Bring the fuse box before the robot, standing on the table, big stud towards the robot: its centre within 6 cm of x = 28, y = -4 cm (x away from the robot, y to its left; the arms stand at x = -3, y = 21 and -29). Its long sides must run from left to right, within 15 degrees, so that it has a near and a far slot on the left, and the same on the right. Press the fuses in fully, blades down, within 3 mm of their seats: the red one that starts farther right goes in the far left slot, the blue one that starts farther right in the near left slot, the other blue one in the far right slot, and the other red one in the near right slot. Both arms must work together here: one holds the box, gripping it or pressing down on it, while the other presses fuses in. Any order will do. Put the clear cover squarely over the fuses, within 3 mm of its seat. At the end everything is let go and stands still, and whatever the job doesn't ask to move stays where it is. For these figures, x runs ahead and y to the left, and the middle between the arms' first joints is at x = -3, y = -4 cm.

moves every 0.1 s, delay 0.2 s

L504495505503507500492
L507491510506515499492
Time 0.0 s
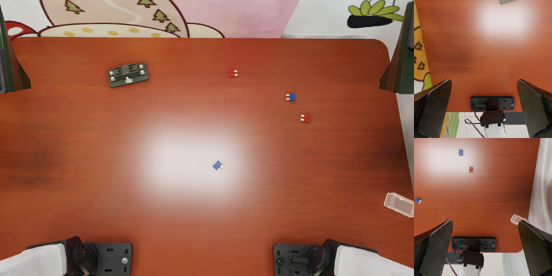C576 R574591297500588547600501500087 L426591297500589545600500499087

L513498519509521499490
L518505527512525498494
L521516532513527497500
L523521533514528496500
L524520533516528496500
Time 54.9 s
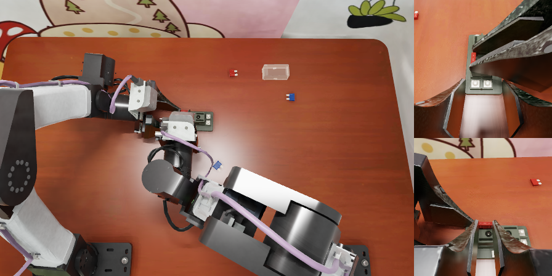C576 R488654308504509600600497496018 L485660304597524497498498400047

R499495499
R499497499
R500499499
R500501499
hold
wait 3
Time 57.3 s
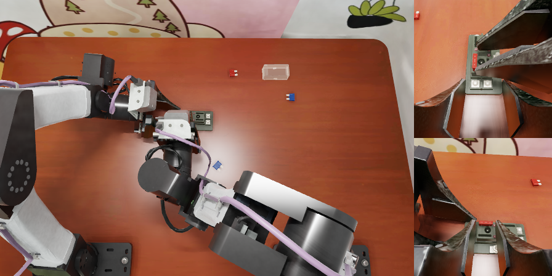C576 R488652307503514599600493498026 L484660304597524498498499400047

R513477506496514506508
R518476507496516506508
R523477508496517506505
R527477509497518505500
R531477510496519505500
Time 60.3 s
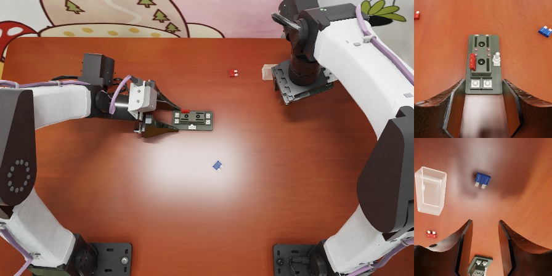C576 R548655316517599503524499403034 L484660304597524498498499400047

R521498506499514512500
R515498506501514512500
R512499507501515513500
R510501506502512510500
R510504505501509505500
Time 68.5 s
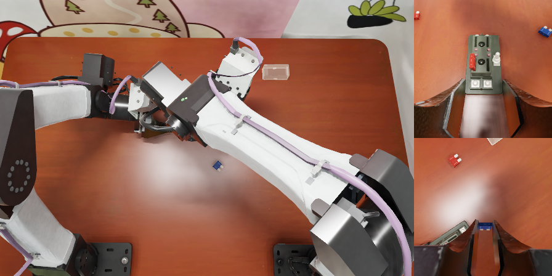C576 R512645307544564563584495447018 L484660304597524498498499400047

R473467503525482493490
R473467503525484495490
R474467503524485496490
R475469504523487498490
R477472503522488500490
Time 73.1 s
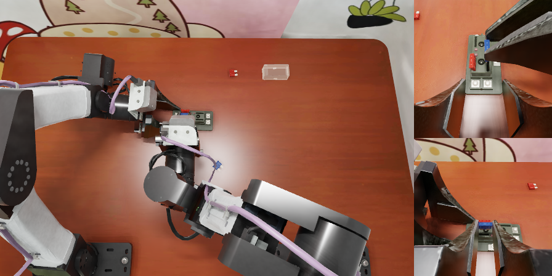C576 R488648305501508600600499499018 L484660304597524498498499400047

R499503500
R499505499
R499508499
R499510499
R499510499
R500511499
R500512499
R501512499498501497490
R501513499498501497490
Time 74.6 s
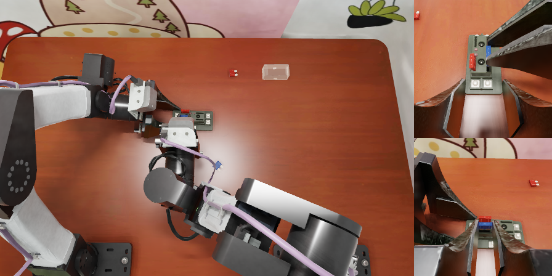C576 R488650304500509600600498500018 L484660304597524498498499400047

hold
R500498501
hold
hold
hold
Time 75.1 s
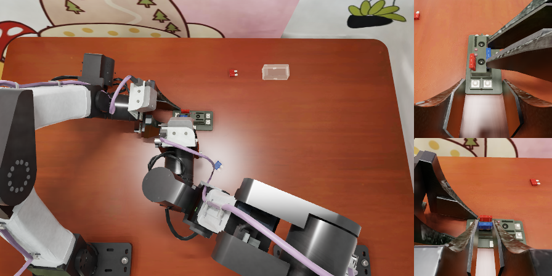C576 R488650304501509600600498500018 L484660304597524498498499400047

hold
hold
R500501501
R499503501
R500505501
R500506500
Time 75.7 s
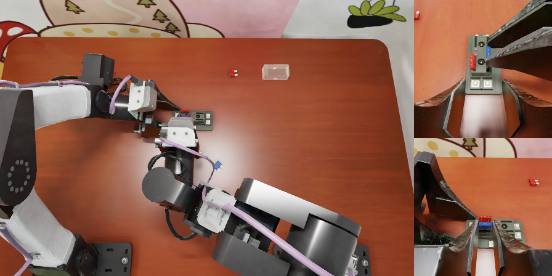C576 R488650304501509600600498499018 L484660304597524498498499400047

R500504500
R499503501
R499503501
R499505501
R499505500
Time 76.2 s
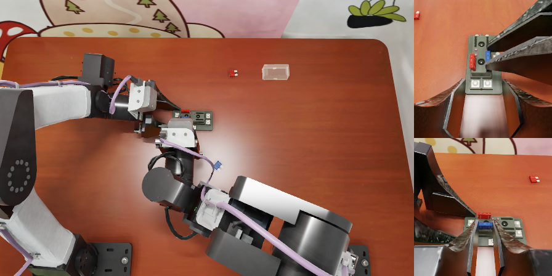C576 R488652304502509600600497498018 L484660304597524498498499400047

R499503500
hold
hold
hold
hold
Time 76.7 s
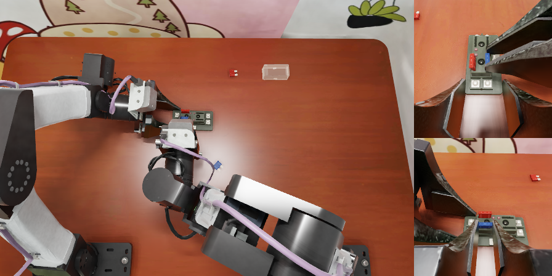C576 R488653304502509600600497498018 L484660304597524498498499400047

hold
hold
hold
hold
hold
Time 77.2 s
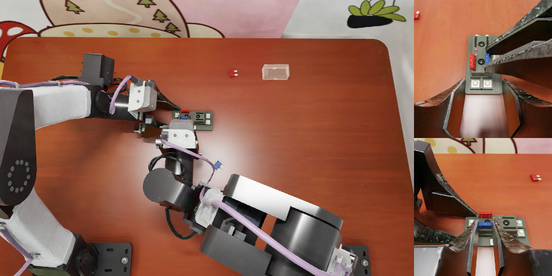C576 R488653305502508600600499498018 L484660304597524498498499400047

R500500500
hold
R500500501500499499514
R500500500500499499510
R501500500500499500507
R502499501
R502498501
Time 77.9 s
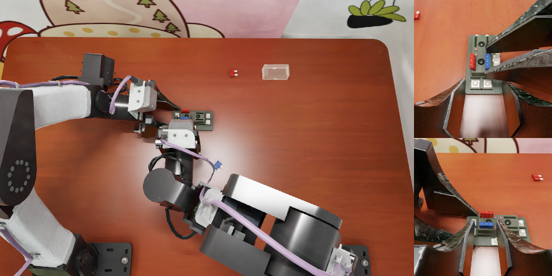C576 R488654305501508600600499499028 L484660304597524498498499400047

R502498501
R502498501
R502491501
R501485501
R501476501
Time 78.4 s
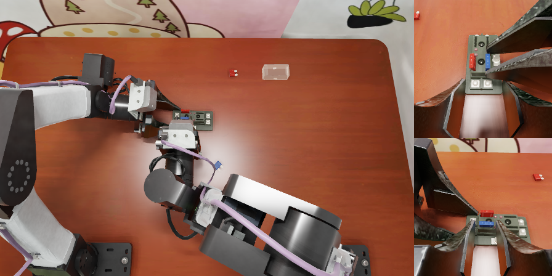C576 R488654304500509600600498500027 L484660304597524498498499400047

R501468501
R501472499496498500500
R503483497491495499500
R505493494486492498500
R508500492482491497500
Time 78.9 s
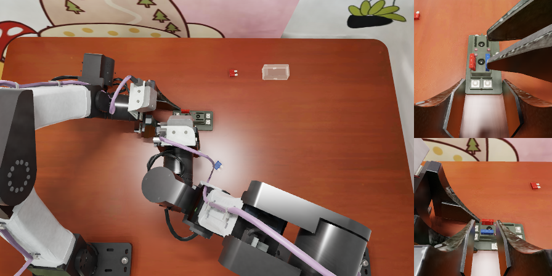C576 R487646304498510600600500502027 L484660304597524498498499400047

R511505488479490497508
R513508484477489496508
R514510481476488496505
R516512479475487495500
R516513478475487494500
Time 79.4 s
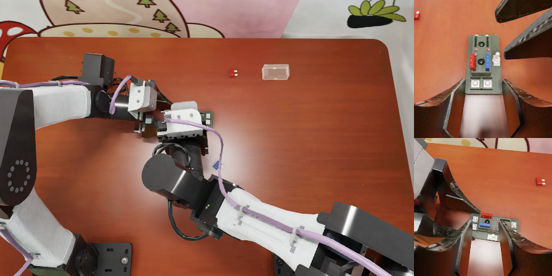C576 R489644301485530594599499516035 L484660304597524498498499400047

R516512477474487493500
R515510476475487493500
R513506477475487494500
R510499479477487494500
R508496480478486494500
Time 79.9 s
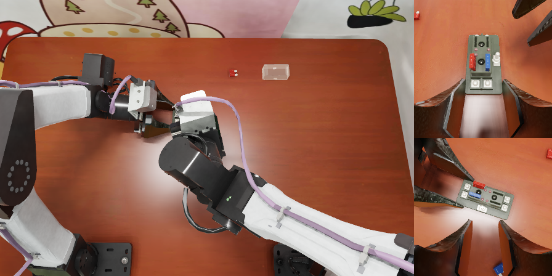C576 R495650294476558578595497531035 L484660304597524498498499400047

R509496479478485493500
R511496478479485492500
R512496478479485491500
R512497478480485490500
R513499478480485489500
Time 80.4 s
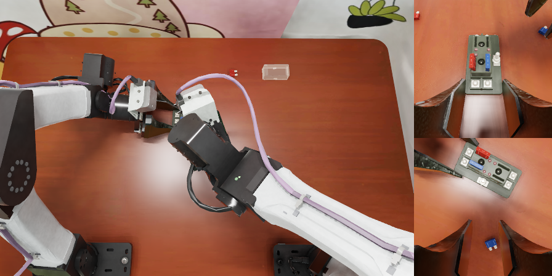C576 R498652288472579555589499546035 L484660304597524498498499400047

R515503478479485487500
R516507477478485485500
R517507477479485484500
R516506478479485484500
R516506480480486484500
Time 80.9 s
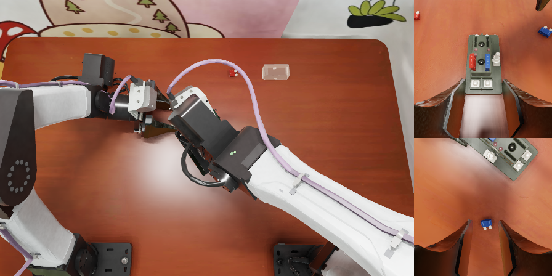C576 R501654283476592532579499561035 L484660304597524498498499400047

R515504484481487484500
R514502486482487483500
R513501488486491487500
R512500489490495491500
R512503489493497494500 L501501498
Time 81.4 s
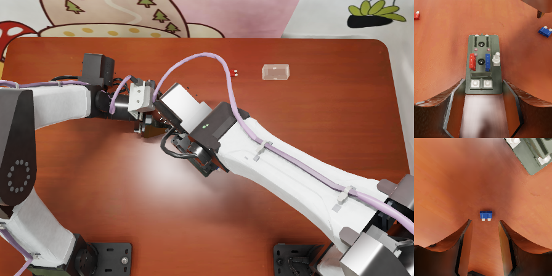C576 R503658281488599512568499573035 L484660304597524498498499400047

R509503491494499496500 L501501498
R509505492495500496500 L501501498
R509507492495500496500 L501501498
R508509492496500497500 L501501498
R508509493496500497500 L501501498
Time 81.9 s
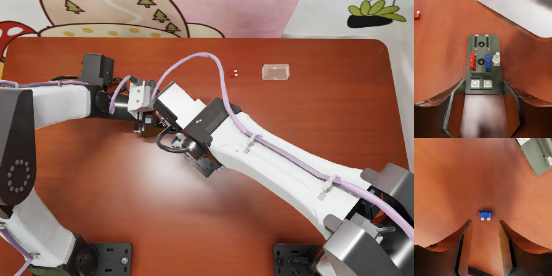C576 R504660280490599509566499575035 L484660304597524498498499400047

R507506494496500497500 L501501498
R506503495497501498500 L501501498
R506501495497501498500 L501501498
R506501495497501498500 L501501498
R506500495497501498500 L501501498
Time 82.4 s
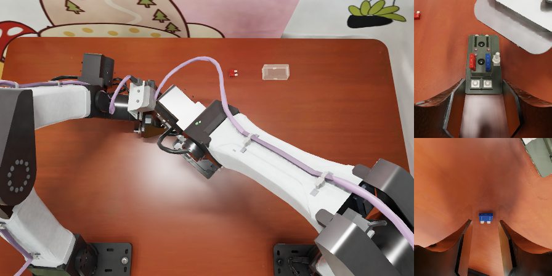C576 R504662279491599509566499575035 L484660304597524498498499400047

R506500495497501498500 L501501498
R506500495497501497500 L501501498
R506500495497500497500 L501501498
R505500495497500498500 L501501498
R503500497 L501501498
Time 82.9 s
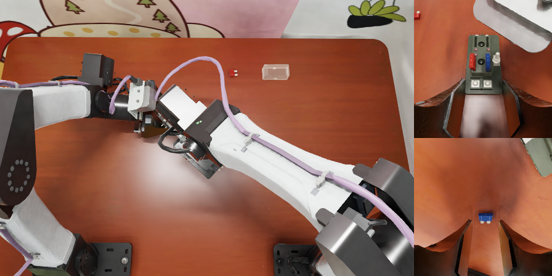C576 R505662279492599507566500575035 L484660304597524498498499400047

L501501498
L501501498
L501501498
L501501498
R499499501 L501501498
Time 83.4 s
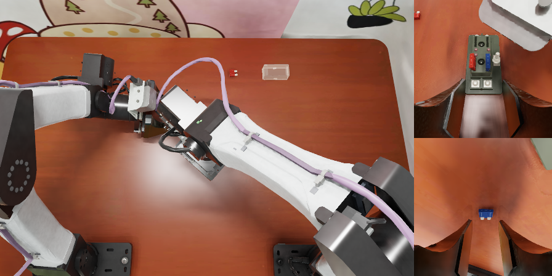C576 R506662278493600505566501575035 L484660304597524498498499400047

R495500505502500501500 L501501498
R492501509 L501501498
R490501512503500502500 L501501498
R490499512504500503500 L501501498
R491499510504500503500 L501501498
R492501509504500503500 L502501498
R493503508503500503500 L501501498
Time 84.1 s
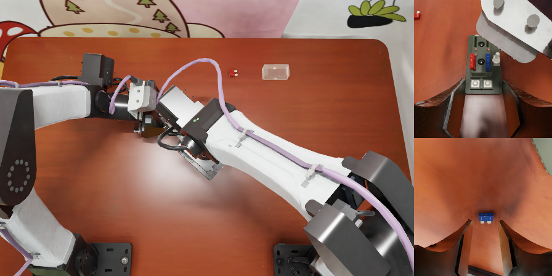C576 R506664278494600504566501575035 L484660304597524498498499400047

R494504507503500502500 L501501498
R495505506503500502500 L501501498
R496505505502500502500 L501501498
R497504505 L501501498
R497503505 L501501498
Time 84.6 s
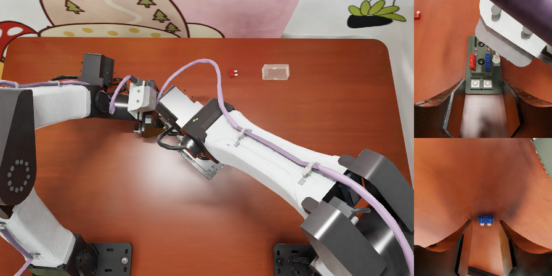C576 R505665278494600504566501575035 L484660304597524498498499400047

R497503504 L501501498
R496503504 L502501498
R496503504 L501501498
R496503504 L501501498
R497503503 L501501498
R498502502 L501501498
L501501498
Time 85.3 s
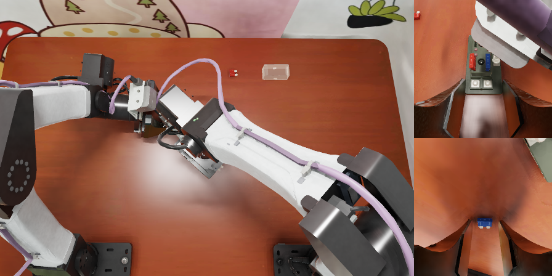C576 R505665279493600505567501575035 L484660304597524498498499400047

L501501498
L501501498
L501501498
R500500500501500500492 L501501498
R500500500501500500492 L501501498
R499500500500500500484 L501501498
R499500499500500500484 L501501498
R498500499500500500486 L501501498
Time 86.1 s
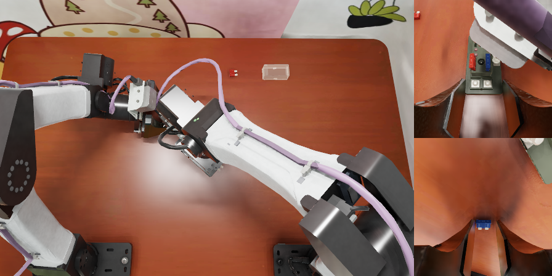C576 R505665280494600506566500575023 L484660304597524498498499400047

R498500499500500501488 L501501498
R498500499500501501493 L501501498
R498500499500501500493 L501501498
R498490498500500500493 L501501498
R499480499 L501501498
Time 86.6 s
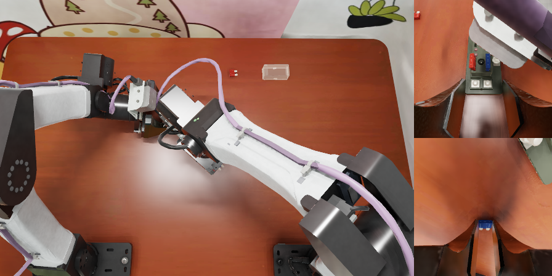C576 R505665280494600506566500575018 L484660304597524498498499400047

R503477500500507500490 L501501498
R506475500500513501490 L501501498
R513476500501519501490 L501501498
R519477501502522501490 L501501498
R519483500502523501490 L501501498
R519490497500523499490 L501501498
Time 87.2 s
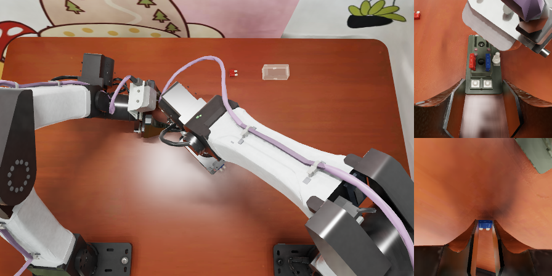C576 R507662280493600506575501566018 L484660304597524498498499400047

R513494496500517499490 L501501498
R508493498501511499490 L501501498
R505491499502507500490 L501501498
R503490501503504500490 L501501498
R503490502503503500490 L501501498
